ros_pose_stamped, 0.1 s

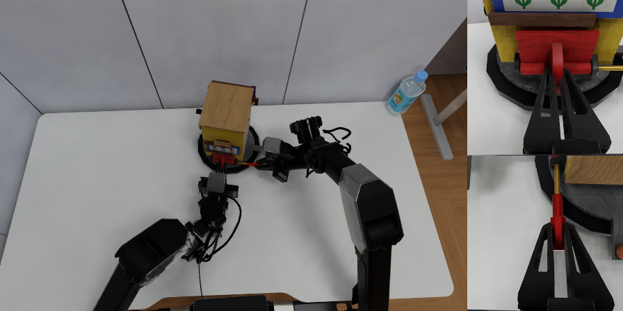R 425 -99 52, 17 76 -63, 98 -21 0, 13. L 425 8 50, 98 -18 -11, -18 -98 -1, 8. Camera 72 -12 879, 42 -1 -91, -5 -100 -1
right_pose: {position: {x: 0.4251, y: -0.0990, z: 0.0524}, orientation: {x: -0.702, y: -0.568, z: -0.336, w: 0.269}}
right_gripper: {position: 0.0128}
left_pose: {position: {x: 0.4249, y: 0.0085, z: 0.0498}, orientation: {x: 0.741, y: -0.070, z: 0.666, w: 0.059}}
left_gripper: {position: 0.0078}

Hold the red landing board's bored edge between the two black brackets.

right_pose: {position: {x: 0.4222, y: -0.0993, z: 0.0506}, orientation: {x: -0.706, y: -0.561, z: -0.339, w: 0.266}}
right_gripper: {position: 0.0000}
left_pose: {position: {x: 0.4248, y: 0.0080, z: 0.0495}, orientation: {x: 0.740, y: -0.081, z: 0.665, w: 0.064}}
left_gripper: {position: 0.0228}
